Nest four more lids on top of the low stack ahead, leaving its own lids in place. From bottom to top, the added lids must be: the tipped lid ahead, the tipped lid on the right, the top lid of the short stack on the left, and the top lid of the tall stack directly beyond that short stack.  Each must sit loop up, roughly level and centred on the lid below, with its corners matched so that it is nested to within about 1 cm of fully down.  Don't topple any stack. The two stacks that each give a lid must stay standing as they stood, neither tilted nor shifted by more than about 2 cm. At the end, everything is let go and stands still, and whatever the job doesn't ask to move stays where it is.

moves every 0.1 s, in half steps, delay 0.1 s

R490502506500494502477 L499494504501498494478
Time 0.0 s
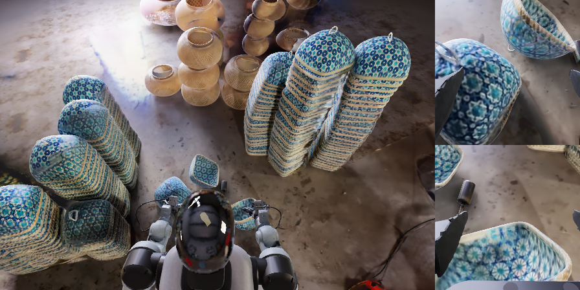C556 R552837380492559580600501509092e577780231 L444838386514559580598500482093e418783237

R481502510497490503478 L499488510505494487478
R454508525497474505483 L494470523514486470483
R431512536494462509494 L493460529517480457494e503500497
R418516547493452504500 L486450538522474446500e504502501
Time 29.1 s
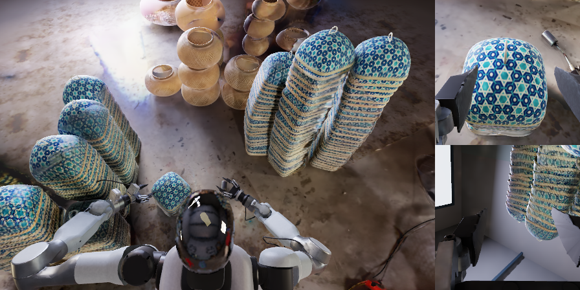C556 R502823404420502560440511421059e603775291 L407813387556555562576495435070e356715269

L440416419508494492500
L436422411506494493500
L434424411505494495500
L437428414504492493500
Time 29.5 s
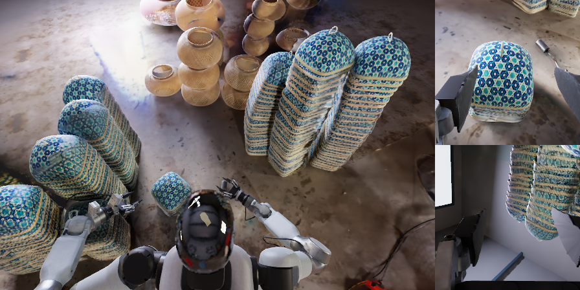C556 R502823404420502560440511421059e603775291 L395796369556549566578494438070e367722237

L439434416504490493500e564502411
L431440414505476489500e580506405
L421444414503464486500
L419456413501454482500
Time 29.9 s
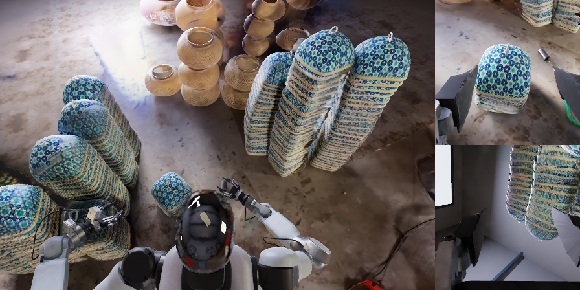C556 R502823404420502560440511421059e603775291 L380783351550543575585490449070e382721217

L417462419503446478500
L412470418502436476500e625506422
L406470416502430476500
L403468428505434481500
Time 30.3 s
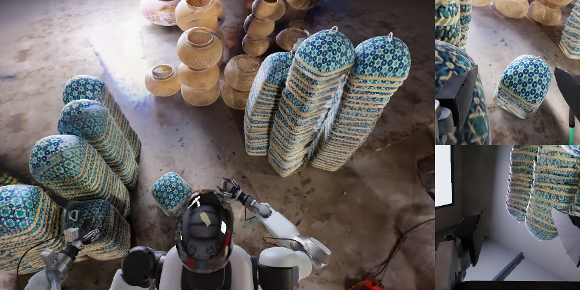C556 R502823404420502560440511421059e603775291 L361776333520536591596475489070e404720201

L400470439504442484500
L413472459504456493500
L430476474502466499500
L456484487502480499500e509490496
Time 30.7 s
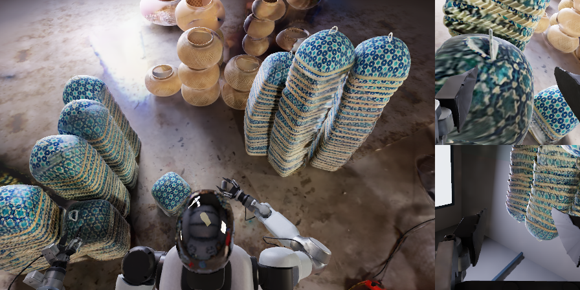C556 R502823404420502560440511421059e603775291 L341771321486534593590466526070e419721195

L473488493502488499500e499482498
L488498497
hold
L504502501
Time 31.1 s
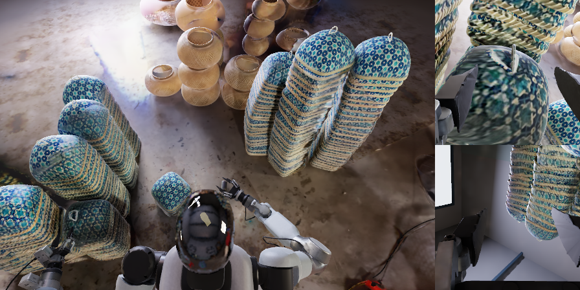C556 R502823404420502560440511421059e603775291 L335769319478533592588466533070e420720195

hold
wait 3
L500504508502500500465
L497506518502500500465
L493516537500498500473
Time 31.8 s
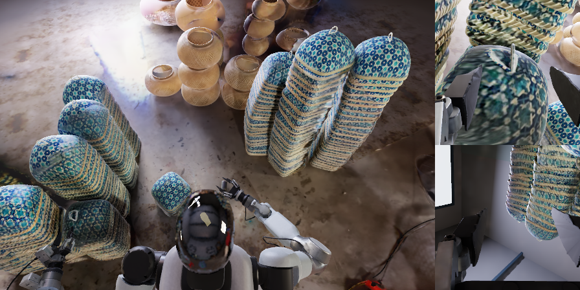C556 R502823404420502560440511421059e603775291 L335770320478533592588465533053e419721195

L487522550500496502490e459514514
L489526567e447522522
L487528575502498500500
L484522562
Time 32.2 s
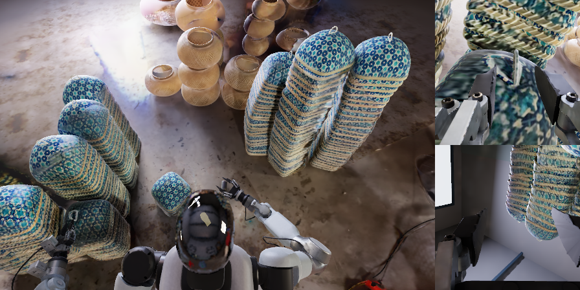C556 R502823404420502560440511421059e603775291 L333774331476532592587466535035e412724198

L487518544
L488510524500500500466
L493506513500500500466
L493504504500500500476
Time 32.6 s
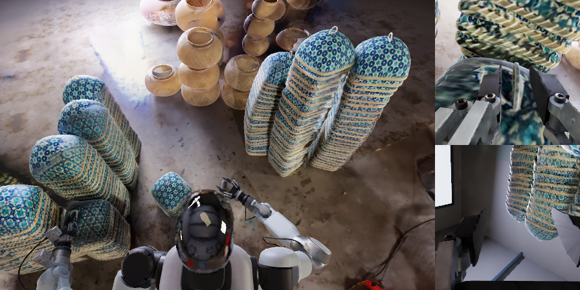C556 R502823404420502560440511421059e603775291 L331777340476532592587466535015e405729202

L498504501500500500495
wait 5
L500494498
L503484497500502500496
L503460495
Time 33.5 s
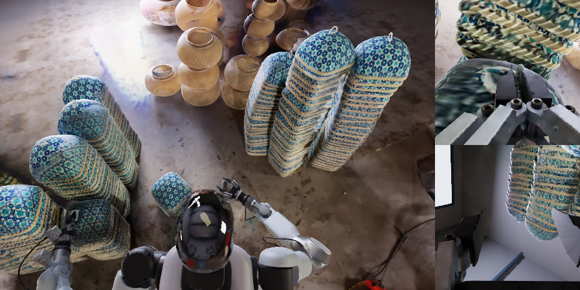C556 R502823404420502560440511421059e603775291 L331777340476532592587466535005e405729202

L503438497
L507416496
L511404497
L530396495501506502496
